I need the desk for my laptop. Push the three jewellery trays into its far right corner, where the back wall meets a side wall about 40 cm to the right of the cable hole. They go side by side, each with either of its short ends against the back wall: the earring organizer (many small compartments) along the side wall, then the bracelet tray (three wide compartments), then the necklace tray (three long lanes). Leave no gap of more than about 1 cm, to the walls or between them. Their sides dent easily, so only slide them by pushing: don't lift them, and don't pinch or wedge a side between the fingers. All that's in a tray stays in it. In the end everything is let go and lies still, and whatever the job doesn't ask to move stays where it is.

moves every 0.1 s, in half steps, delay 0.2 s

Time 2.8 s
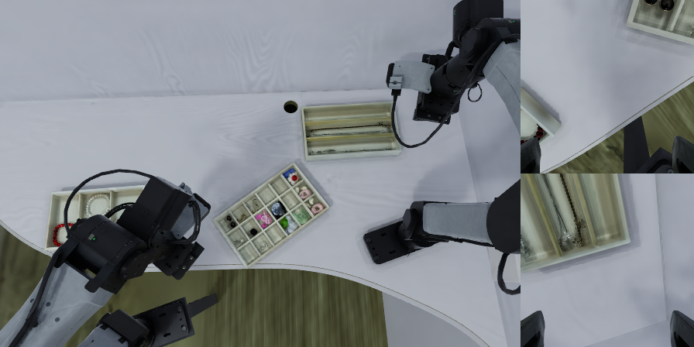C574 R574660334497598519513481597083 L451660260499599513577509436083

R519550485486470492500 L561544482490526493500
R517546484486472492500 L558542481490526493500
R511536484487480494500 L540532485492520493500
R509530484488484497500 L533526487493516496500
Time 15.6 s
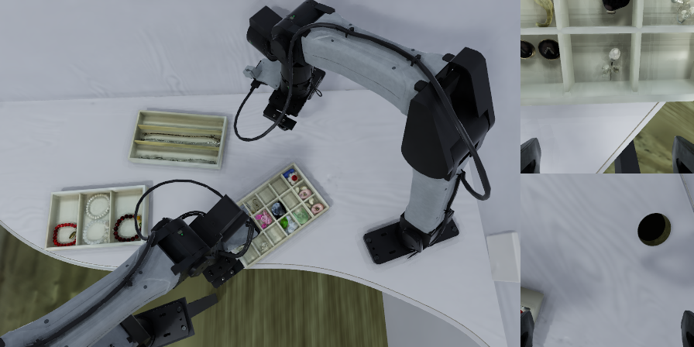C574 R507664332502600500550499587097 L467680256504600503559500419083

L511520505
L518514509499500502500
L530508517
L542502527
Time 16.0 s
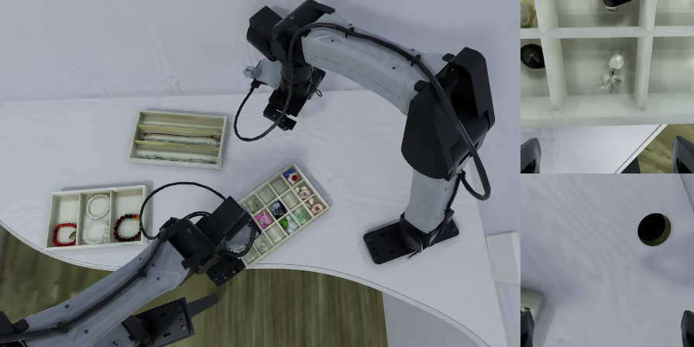C574 R507664332502600500550499587097 L468684256502600501559499419083

R513494498505498506500 L551500538500494500500
R526486495510496509500 L560500545500490500500
R550492487508496509500 L564500539500484500500
R559498484507496506500 L561500528500478500500
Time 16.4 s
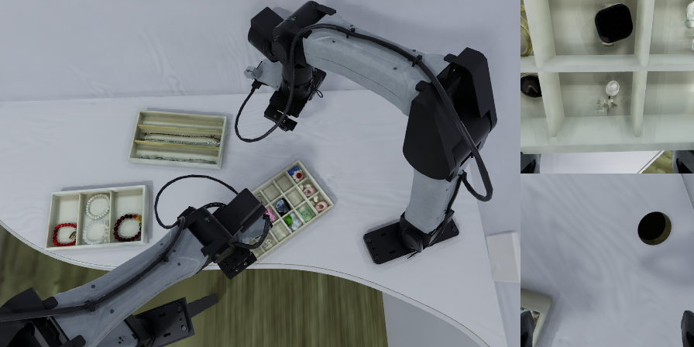C574 R510665331501600501550499587097 L475684262502600501559500419083

R567514478 L555502518499476502500
R546518484 L536504511499478504500
R546516484500496500500 L533504514499480504500
R548514485 L535504516499480504500
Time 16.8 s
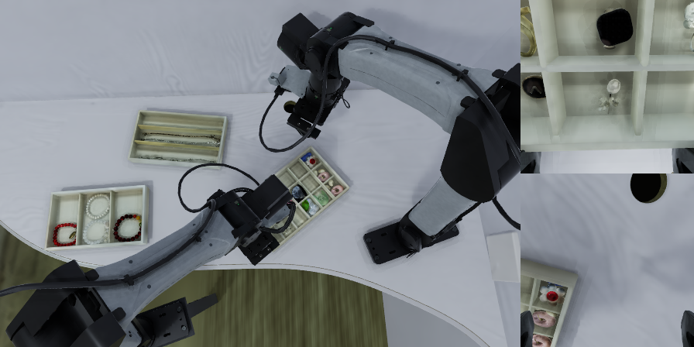C574 R522665326500600502551498586097 L486684267502600501565499424083

R567518476 L545502524499480504500
R554512480 L539504518499484504500
R553508482503494503500 L537504517499484504500
R556510481503490503500 L536506519498484506500
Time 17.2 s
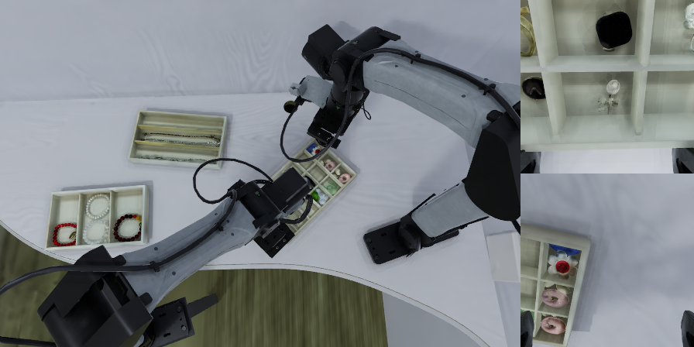C574 R532668322500600502552498586097 L493684271502600501571499429083

R572514473502490501500 L543506525498482506500
R551508482502490501500 L532508520498484506500
R549510481502490501500 L528506517498484506500
R556514479500490500500 L530506519498484506500
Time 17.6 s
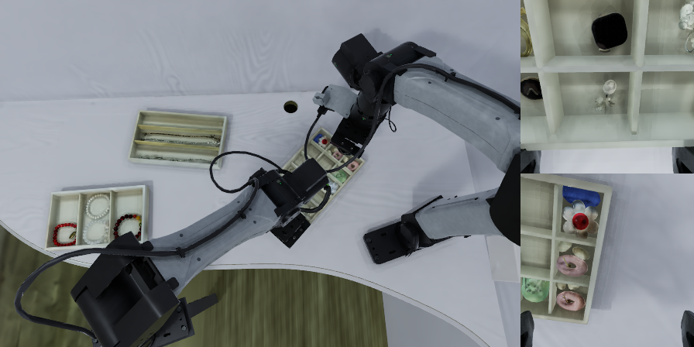C574 R543669318500600504551497586097 L501684276502600501575499434083

R573518471498492499500 L538506526498482508500
R552512478500492500500 L530508519498484506500
R545512482500494500500 L534508527498484506500
R547518482498496499500 L540508533498482506500
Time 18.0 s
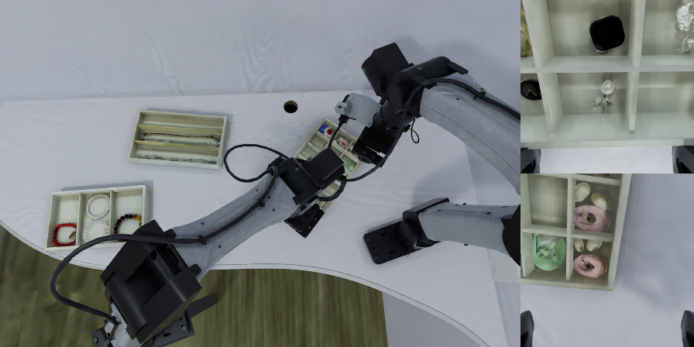C574 R554671315500600505552496585097 L508683280501600501579499439083

R544518486496500499500 L540508533498484506500
R524526490494500500500 L538510534501486504500
R506532495492500500500 L530510527501490504500
R499528498492500500500 L522504523502494501500
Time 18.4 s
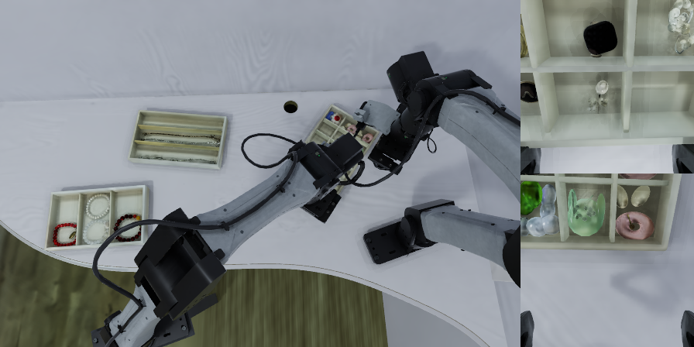C574 R561673312501600504553496584097 L516683287502600502583499445083

R496520499494500500500 L514498517504496499500
R496510501 L493486494
R496508499 L483474480
R497508497 L480446477
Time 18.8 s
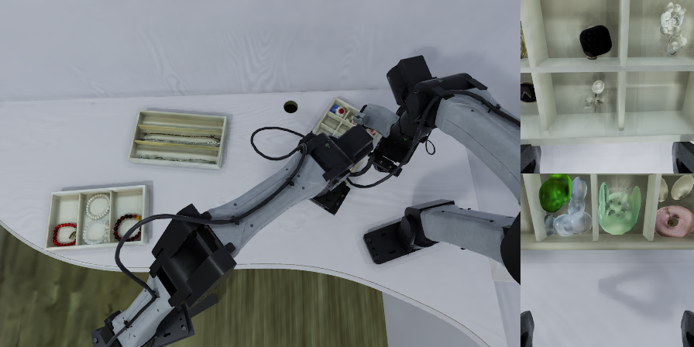C574 R561676312501600503553497585097 L519682290503600503584499446083

R497508497 L485412479502494499500
R497506497 L495414488506494495500
R497504497 L481424480506484493500
L462444466504474493500
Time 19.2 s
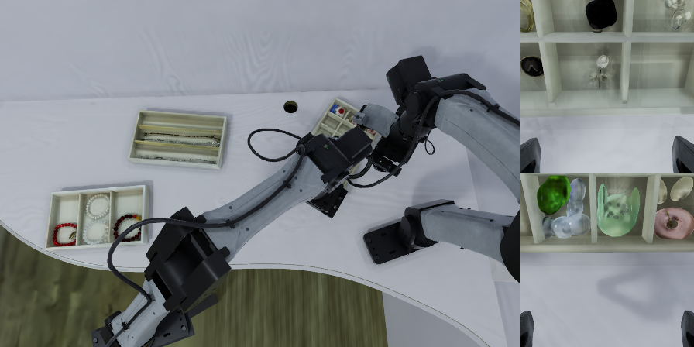C574 R561677312501600502553498585097 L517677288503600502585499447083

L442454450501470496500
L440456449501468496500
L448458456501470496500
L447462453501470496500
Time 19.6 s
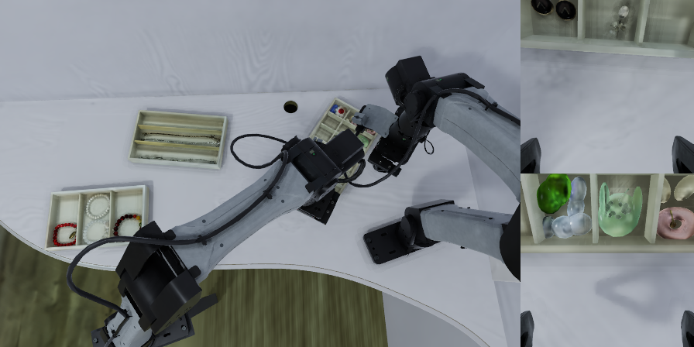C574 R561677312501600501553498585097 L509670281502600502590499457083

L445468453501470498500
L443470452499472498500
L462474466501480498500
L467478472501484498500
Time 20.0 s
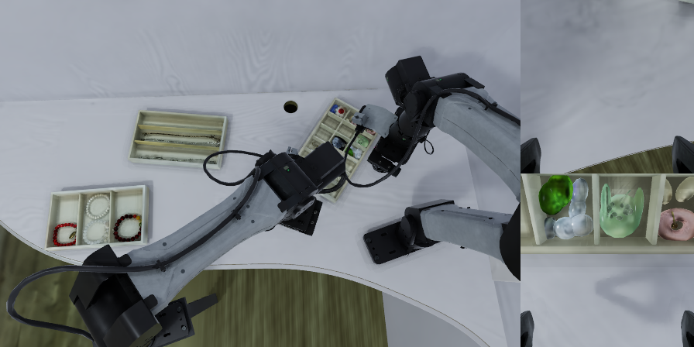C574 R561677312501600501553499585097 L500666273501600501595499469083

L469484472498486499500
L465486469498486499500
L469484472498488499500
L472484475498488499500
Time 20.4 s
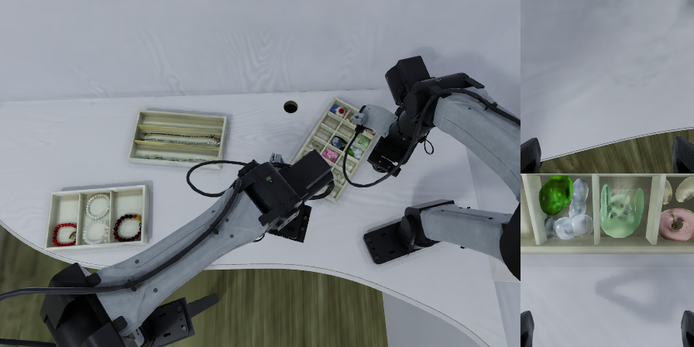C574 R561677312501600501553499585097 L496664270502600501597499475083

L477486479498490499500
L477496479498492501500
L477500479495494503500
L477504479495496503500
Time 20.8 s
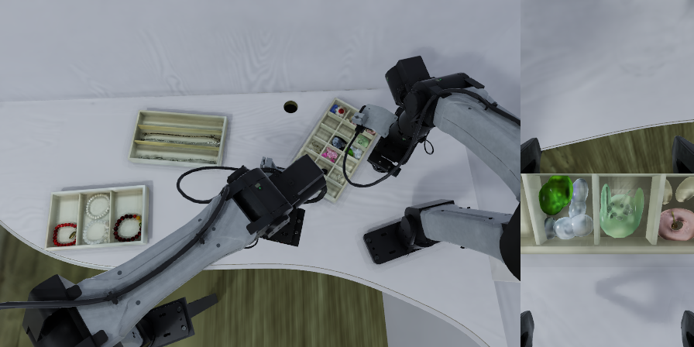C574 R561677312501600501553499584097 L493662268502600502598498478083

L477504479495496503500
L480502482
L486496485
L491494489
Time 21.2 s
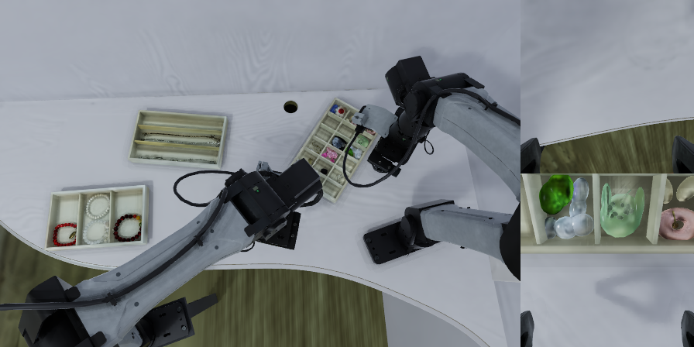C574 R561677312501600501553499584097 L491664267500600500598500479083

L491494489
L491494489
L491494489
L492494491
L493496494
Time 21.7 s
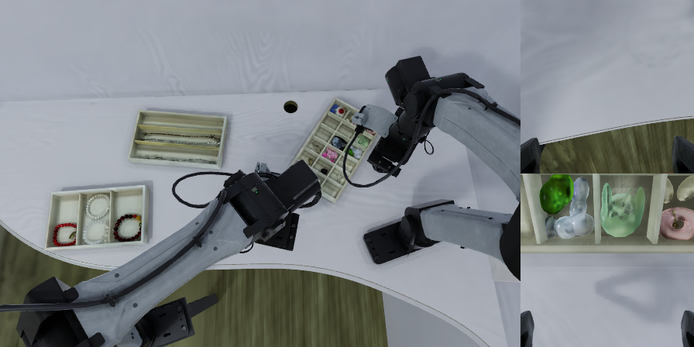C574 R561677312501600501553499584097 L490663266500600500598500479083

L495500494
L497502495
hold
hold
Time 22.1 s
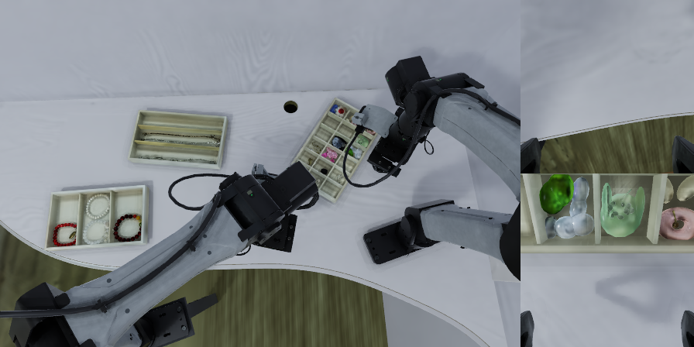C574 R561677312501600501553499584097 L490663265500600500598500480083

hold
R494516513504502501500
R486532525508502502500
R488546519508502502500
R491556508504500501500
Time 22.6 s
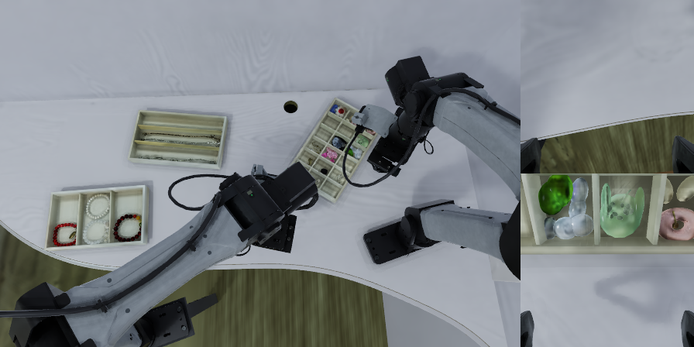C574 R560678313501600501554499584097 L490663265500600499598500480083

R493544502502502501500
R490530505500502500500
R482516511
R477510514502498501500
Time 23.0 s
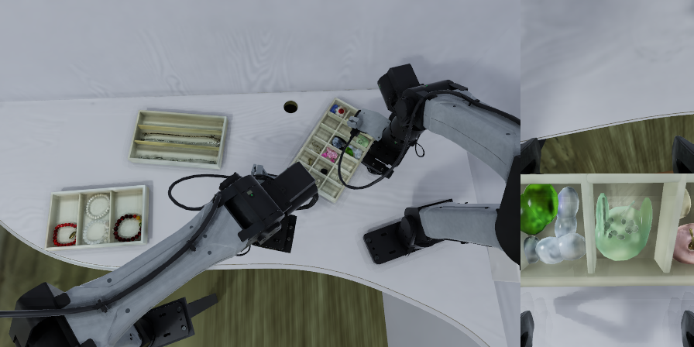C574 R559685313501600500555499584097 L490663265500600499598500480083

R472506523504490499500 L491492504503494497500
R470500537506482500500 L479482506506488493500
R463498550511474499500 L454486507506476493500
R458496557511468499500 L433492514506466493500
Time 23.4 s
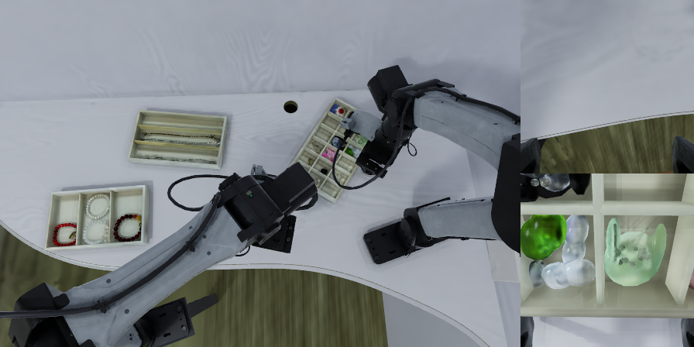C574 R556686314502600498552501585097 L488662264500600500598500481083

R468498545511472499500 L446500515503472497500
R469498543511472499500 L444506515502472499500
R467498540509470498500 L440508514502470499500
R465500542509470498500 L430510513502468499500
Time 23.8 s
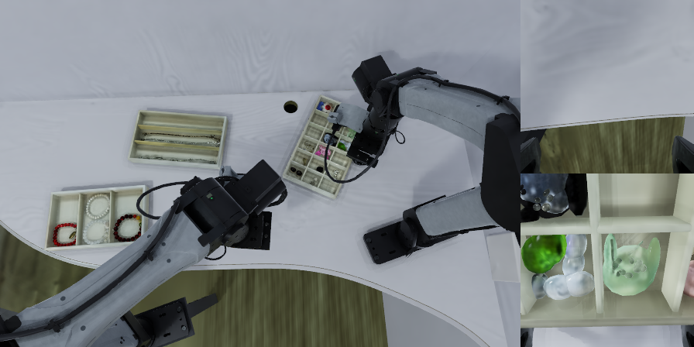C574 R551686320502600501541498591097 L478661265502600501600498496083

R459500542509470498500 L425504514502468499500
R457500540509468498500 L425504516505468497500
R456498537509470498500 L430506513502470499500
R451498538506470500500 L427508514502470499500
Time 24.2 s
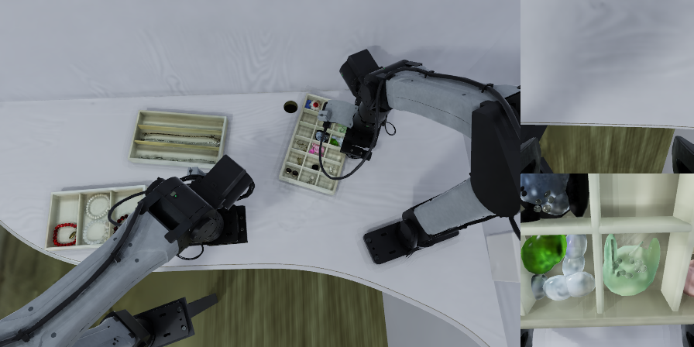C574 R545686325503600503529497596097 L465662266502600501599498513083

R446500536506468500500 L425508514502470499500
R446500534504470499500 L430508513502472501500
R445500530502470499500 L428506512504472501500
R446500528502472499500 L425506514504472501500
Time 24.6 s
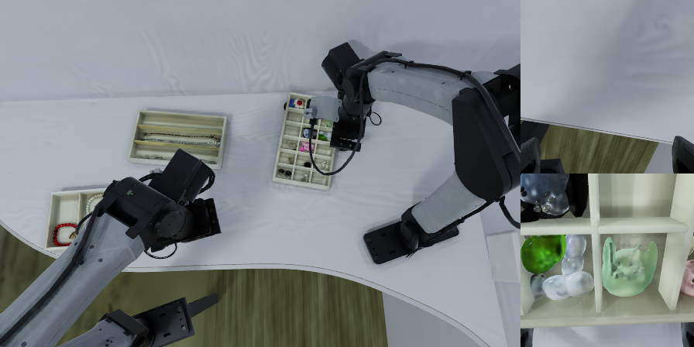C574 R537686330502600505515495599097 L452663266502600501595498532083

R452500523502474499500 L426508512502474501500
R460502515502480501500 L423510513502474501500
R469502512500484500500 L421512513501474502500
R474502509500488500500 L426514512499478502500
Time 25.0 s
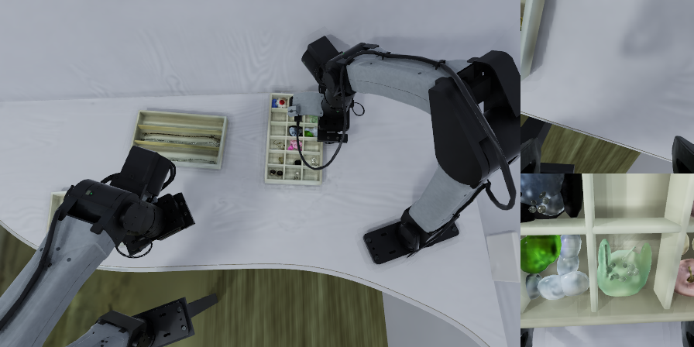C574 R528686334501600506503494600097 L440664267501600502587498549083

R479498506502490501500 L423514513499476502500
R485496502502492501500 L421514514499476502500
R489494501504494501500 L423516513499476502500
R502486499502494501500 L421516513499474502500
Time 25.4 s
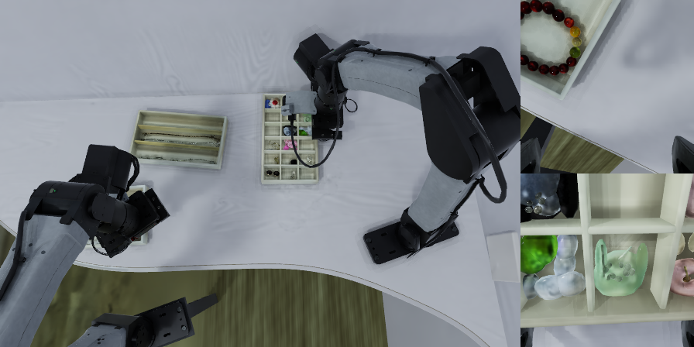C574 R526685335501600506500494600097 L427665268501600501577499564083

R514478496 L418518511498474501500
R519472493 L421516513498476501500
R519454491500498500500 L419514514499474502500
R524442488497502497500 L415508519501472502500
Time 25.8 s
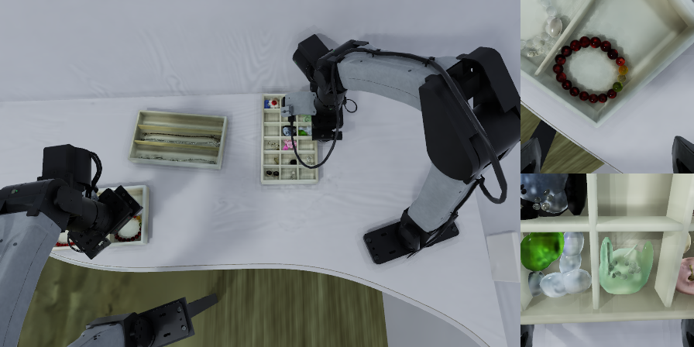C574 R526684335501600506498494600097 L414667268501600500564500577083

R522442488495502496500 L418504524503474503500
R491450487497506497500 L414504525503472503500
R462460479498508499500 L410506524503470503500
R452470480498510499500 L415506519501472502500
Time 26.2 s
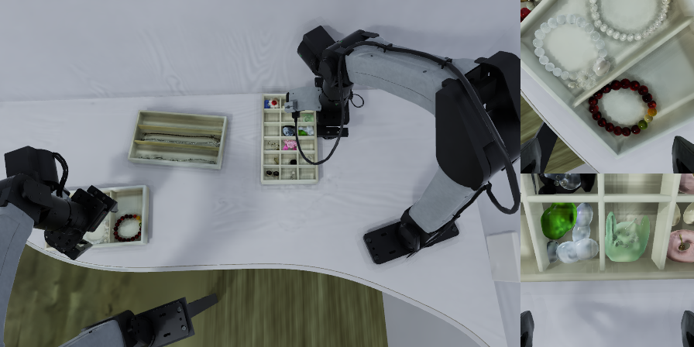C574 R528678334503600504500496600097 L402668268501600499549500587083

R437476473498508499500 L417506520501472502500
R431482472497510497500 L418506518501472502500
R426484468495510496500 L414508517501470502500
R451490475497508497500 L435508514501478502500
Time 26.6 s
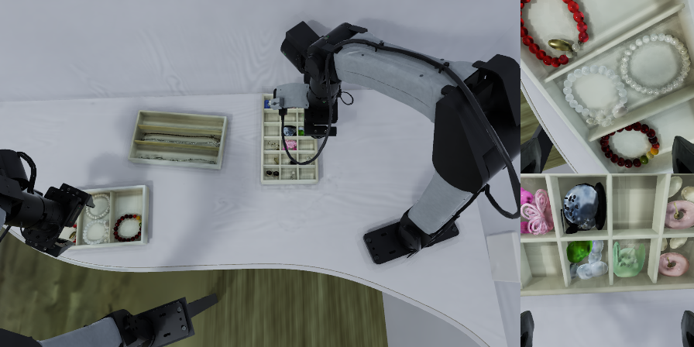C574 R518672331502600505502495600097 L390668269501600499534500594083

R453494476497508497500 L438508513501478502500
R445496474497506497500 L433508514499474502500
R424496476497506497500 L417508513499468502500
R440500478 L435510510500474500500
